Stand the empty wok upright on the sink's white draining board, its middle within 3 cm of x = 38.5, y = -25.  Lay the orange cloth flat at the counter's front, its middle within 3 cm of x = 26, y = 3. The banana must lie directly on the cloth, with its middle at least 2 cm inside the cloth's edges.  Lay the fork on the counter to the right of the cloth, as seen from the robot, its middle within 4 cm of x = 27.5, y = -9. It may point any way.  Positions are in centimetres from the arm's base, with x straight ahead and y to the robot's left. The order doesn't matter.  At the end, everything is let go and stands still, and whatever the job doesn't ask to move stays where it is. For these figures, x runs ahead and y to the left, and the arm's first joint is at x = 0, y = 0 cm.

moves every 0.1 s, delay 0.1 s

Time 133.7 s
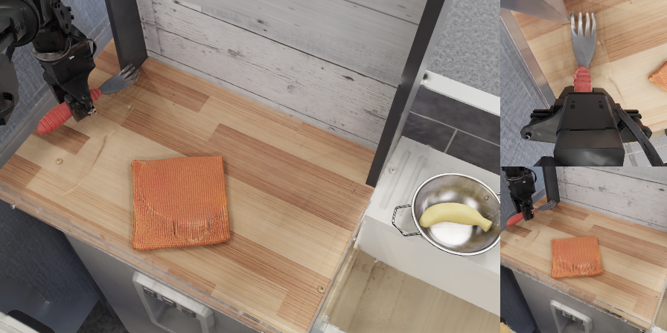C560 R448643356500600497432502574021

R500495501
R500497501
hold
hold
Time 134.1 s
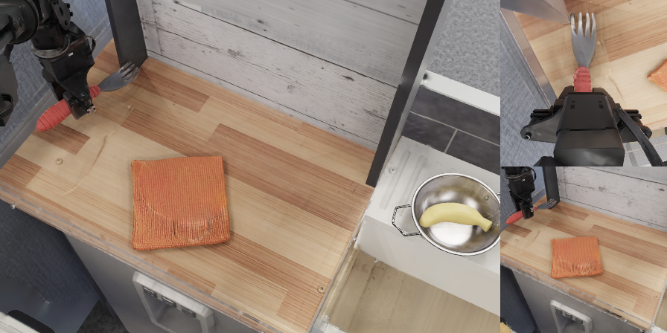C560 R448642356500600498432502574021

hold
R507494494500498500490
R514489488500497500490
R532489475501495500490
R545494464500493500490
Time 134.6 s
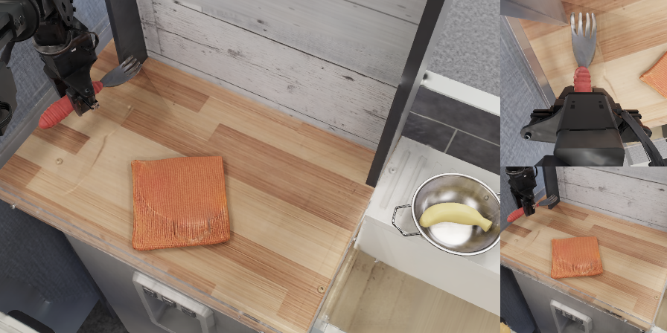C560 R451639353500600499429501571021

R555499457500494500490
R557500457501495500490
R557501456500495499490
R557502457500495499490
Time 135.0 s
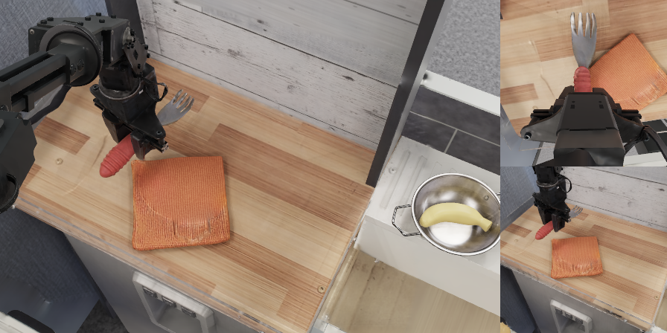C560 R471638338499600497420501560021

R556503456501495500490
R555504455501495500490
R551508458500497500490
R546512462500498500490
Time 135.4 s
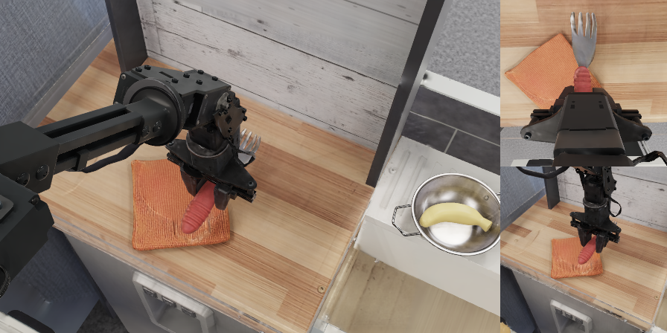C560 R493639323499600499413500549021

R535521469500499500490
R525529475500500500490
R511531484
R502529490498501503490
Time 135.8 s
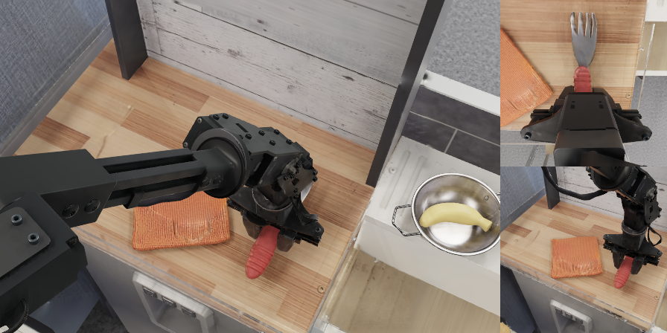C560 R507644314503600502411502545021

R498518495498500502516
R497510497499500502516
R497506498499500501513
R498506498
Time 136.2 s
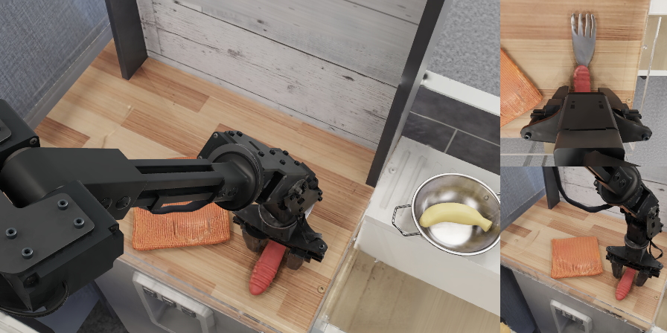C560 R507649313502600500411502545035

R498505498
R498506498
R498504498
R499502499
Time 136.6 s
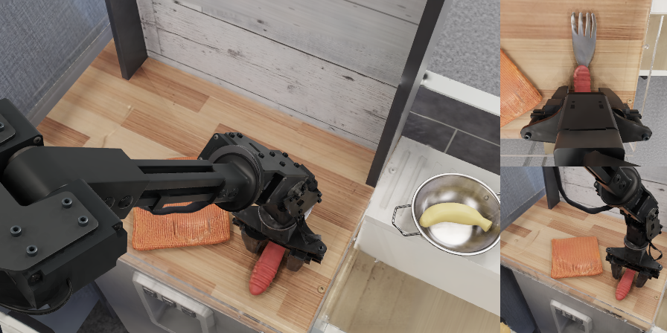C560 R507650313502600500411501545035

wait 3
R501490500500501500500
R502480500
R515471502501509500500
R528465503501517499500
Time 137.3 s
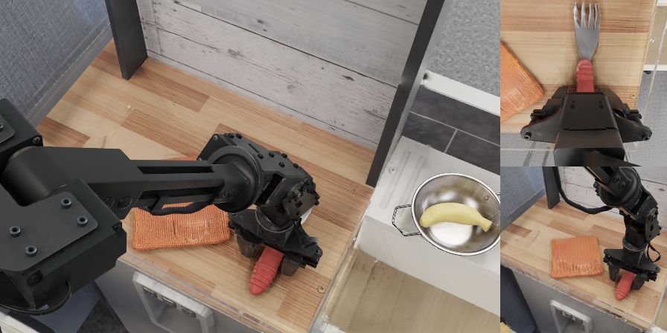C560 R506648312498600497411500546035

R540473504501524498500
R545484504501528498500
R548491504501530499500
R546501502500529501500
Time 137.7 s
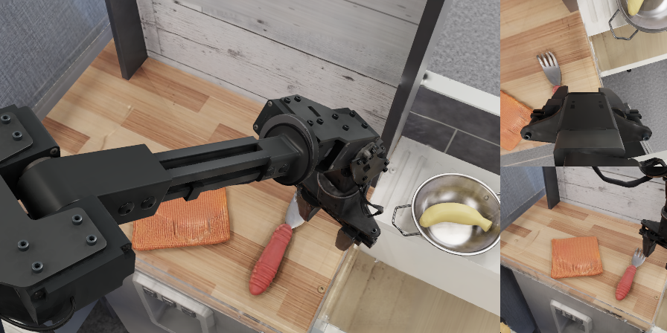C560 R522637316502600501432501574035

R545502502499529501500
R545502503500530501500
R544501505500528501500
R543502507500528502500
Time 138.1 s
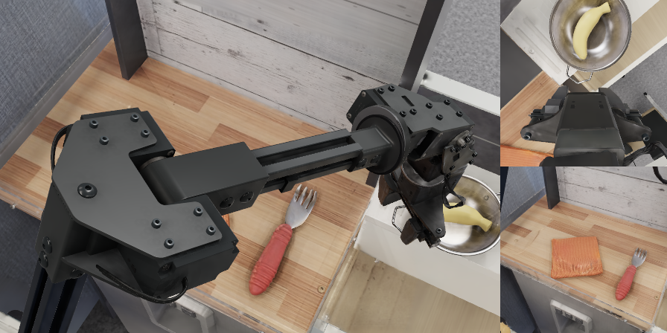C560 R541637318502600500469501595035

R537503509500525502500
R531505510500521501500
R520507507500514501500
R513509504500508501500
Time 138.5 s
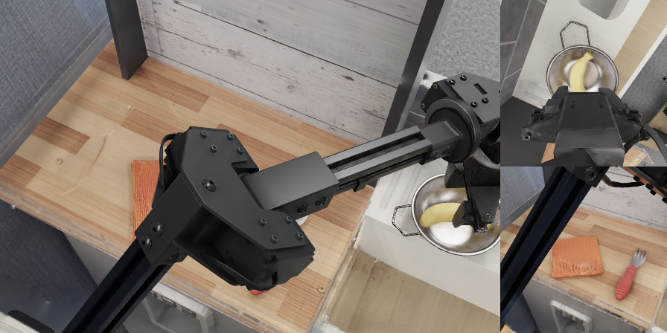C560 R555638323502600500501500600035

R505506501500504502500
hold
hold
R500498500
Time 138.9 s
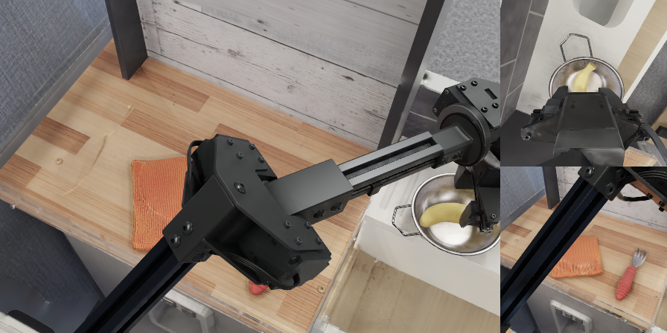C560 R558640324501600499506501600035

R500497500
hold
hold
hold
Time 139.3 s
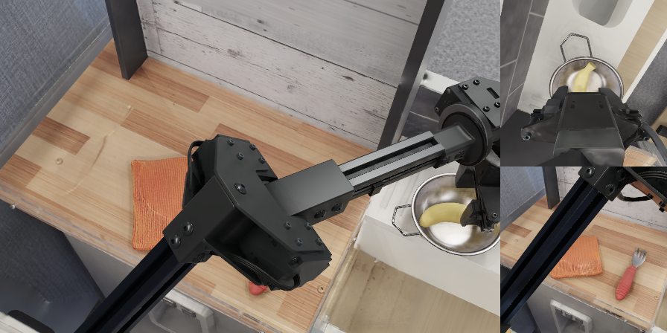C560 R558639324500600500506500600035

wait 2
R499511501
R498524502
R498527501
R498528501
R498517501500500500465
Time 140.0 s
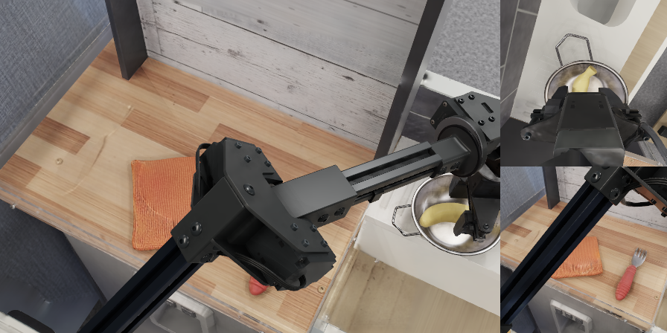C560 R558646324500600499507501600035

R499507501500500500465
R499502502500500499479
R499501502500500499481
R499501502500499499481
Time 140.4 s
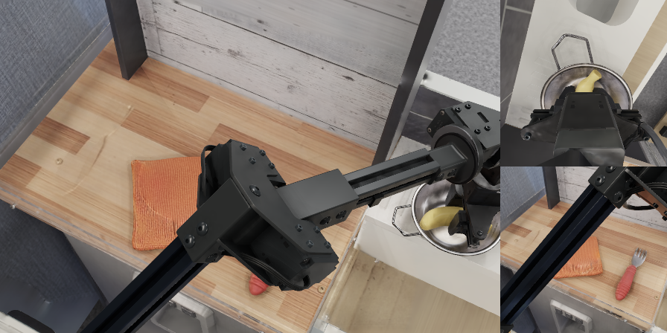C560 R557649324499600499508501600020

R500502501500499499481
R500492500
R500483501
R499471502
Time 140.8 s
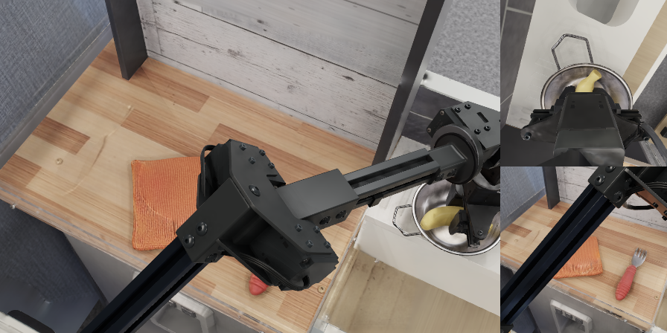C560 R557649324499600500508501600020

R499464502
R502466503
R503471502
R501484501
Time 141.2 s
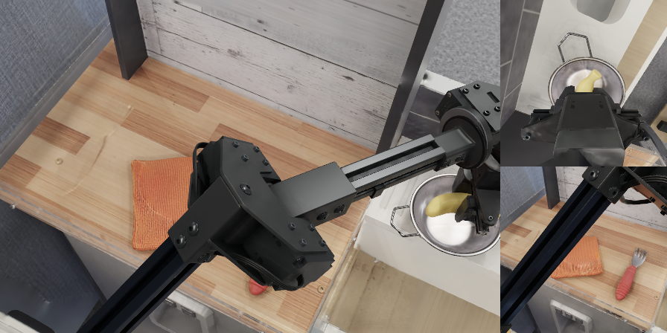C560 R557640324498600499508501600020

R500490501
R500493500
R501492500
R500493500
R500493501
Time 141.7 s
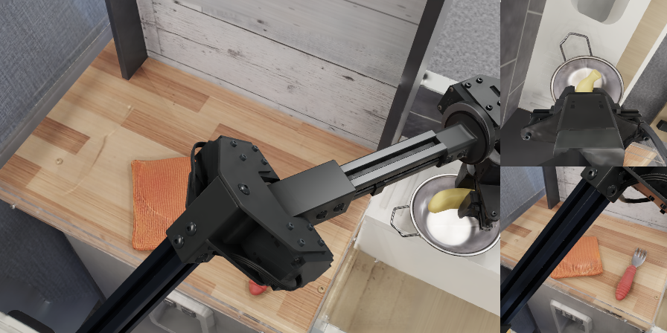C560 R557639324498600499508501600020

R501495500
R501497499
hold
hold
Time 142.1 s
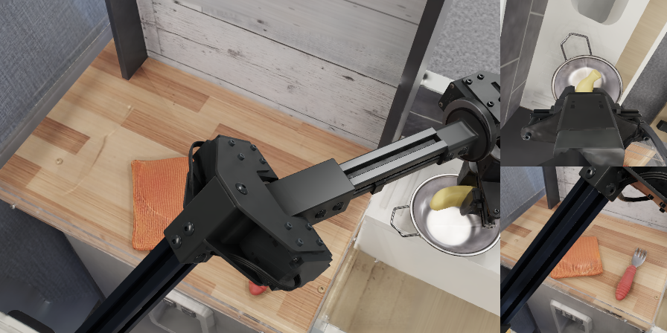C560 R557637324498600500508501600020

hold
hold
R489497497
R478494492
R459492486
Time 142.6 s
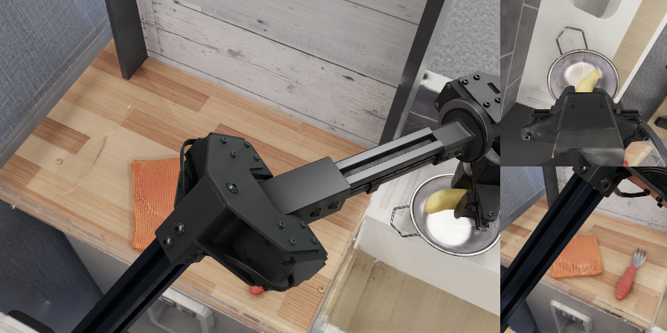C560 R554637322497600498508502600020

R444494484
R434495492
R430496502
R428497512
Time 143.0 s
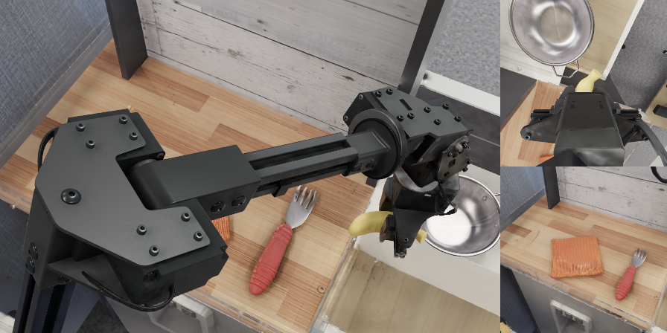C560 R532636315497600498511502599019

R428499518501497499490
R431500523501497499490
R430501526501496499490
R436506524501496499490
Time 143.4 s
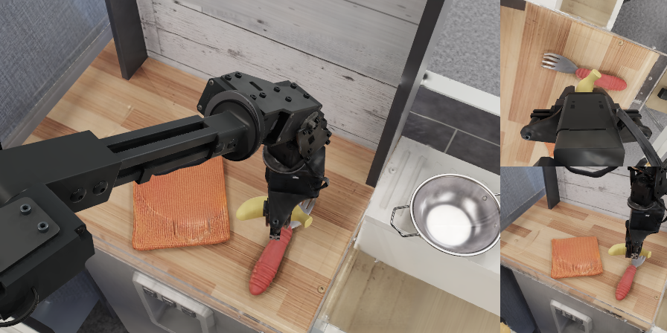C560 R505636320497600497513503599019

R441510523502496499490
R453521517501496500490
R465527512500496500490
R480527507
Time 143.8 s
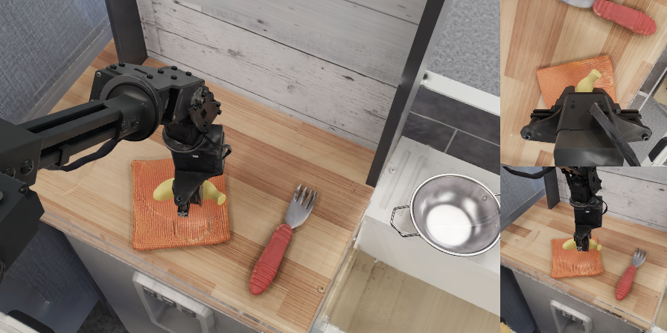C560 R485640327500600500510500600019

R490527502
R496518499499500502515
R496510498499501502515
R498505499500500501512
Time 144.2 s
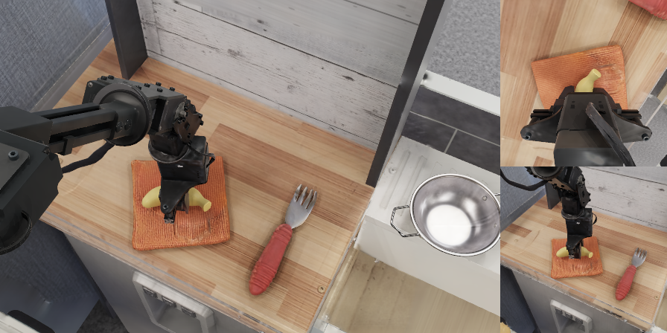C560 R482647329500600499509501600026

R498504500
R498504500
R498504499
R499503499
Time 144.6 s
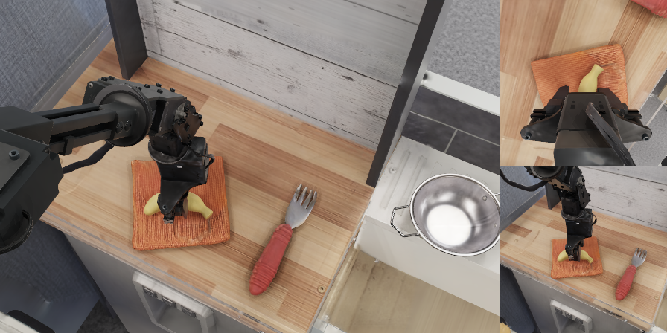C560 R482647329500600500509500600033

hold
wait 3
R500491499
R500481500
R498464496
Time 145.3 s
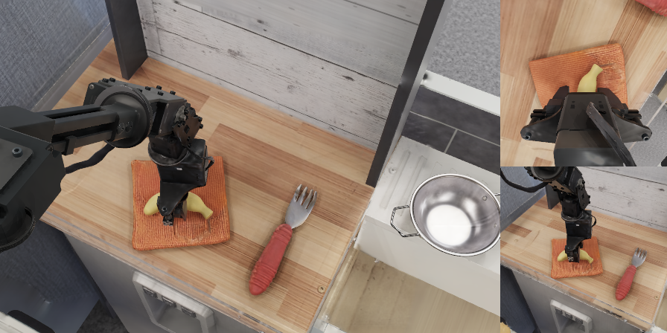C560 R481647328499600498509502600033

R496451491
R495453486503500498518
R492462480503500498518
R492474480502500498510
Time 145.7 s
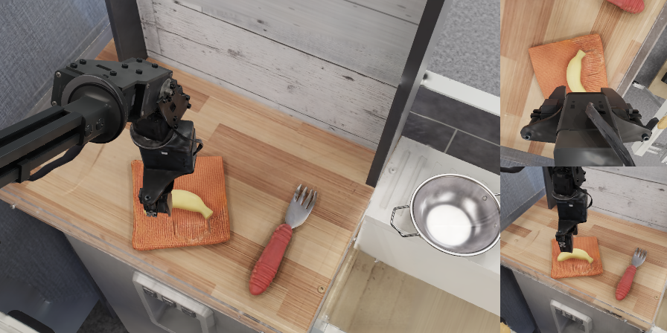C560 R479633323497600498509502600045

R494484483
R497490490
R499495496
R500497498
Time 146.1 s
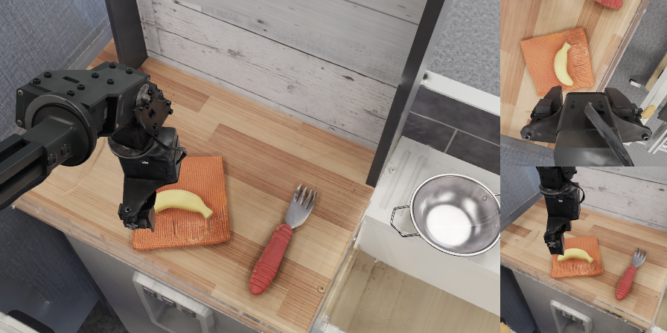C560 R477628318498600500509501600050

R500497497
R500498497
R501497498
R500498499
hold
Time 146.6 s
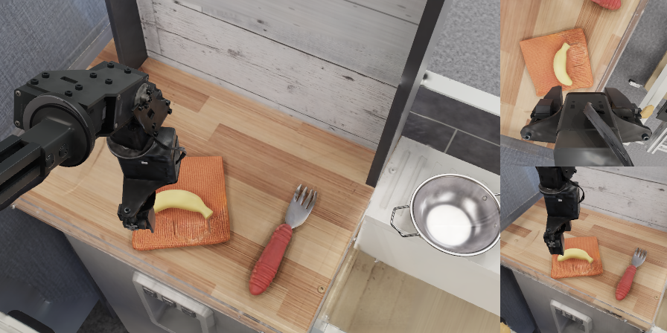C560 R477628318499600499509501600050

hold
hold
hold
hold
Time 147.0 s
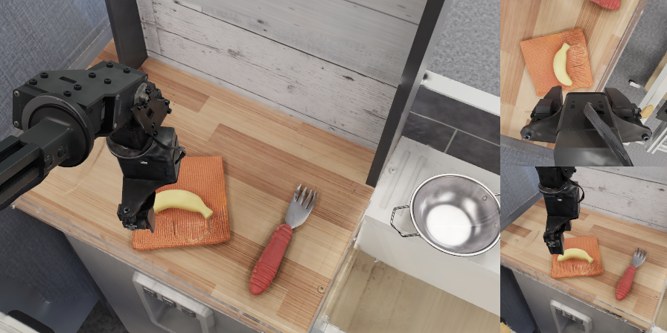C560 R477627318499600499509501600050

hold
hold
hold
hold
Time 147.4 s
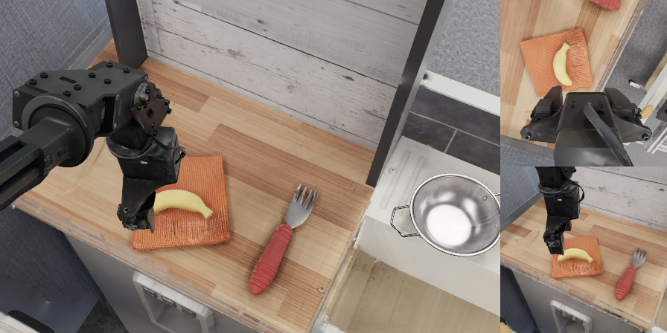C560 R477627318499600499509501600050

hold
hold
hold
hold
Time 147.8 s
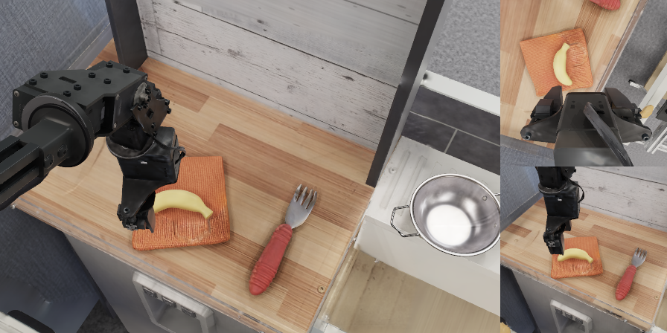C560 R477627318499600499509501600050

done
